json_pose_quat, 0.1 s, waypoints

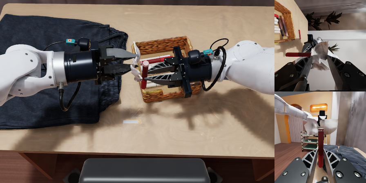R 404 -16 216, -14 99 1, 99 14 0, 13. L 399 18 277, 14 -99 -9, 1 -9 100, 38. Camera 8 3 851, 48 1 -88, 0 -100 -1
{"right": {"position": [0.404, -0.016, 0.216], "rotation": [0.536, -0.460, -0.532, -0.467], "gripper": 0.013}, "left": {"position": [0.399, 0.018, 0.277], "rotation": [0.673, 0.736, 0.052, 0.047], "gripper": 0.038}}

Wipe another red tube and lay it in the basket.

{"right": {"position": [0.406, -0.017, 0.217], "rotation": [0.532, -0.462, -0.536, -0.465], "gripper": 0.000}, "left": {"position": [0.399, 0.019, 0.279], "rotation": [0.674, 0.735, 0.052, 0.048], "gripper": 0.000}}
